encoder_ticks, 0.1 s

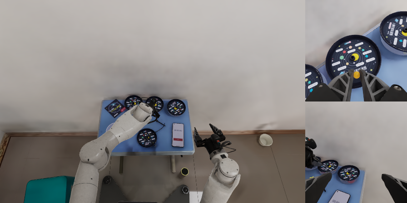R joints -92 -81 123 -128 -5 49 53, 453 -302 245, 93 27 -27, 28 -96 1, 82. L joints 18 -85 -7 -47 -74 45 13, 654 -39 77, 57 -25 -79, -55 -82 -14, 9. Camera 59 -31 1197, 50 -1 -87, 2 -100 2
1000,1122,3452,594,1985,2600,2654,82,2250,1086,1965,1510,1209,2559,2197,9

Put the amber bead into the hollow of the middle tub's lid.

1000,1122,3452,594,1985,2600,2654,82,2269,1044,1953,1565,1205,2524,2223,4
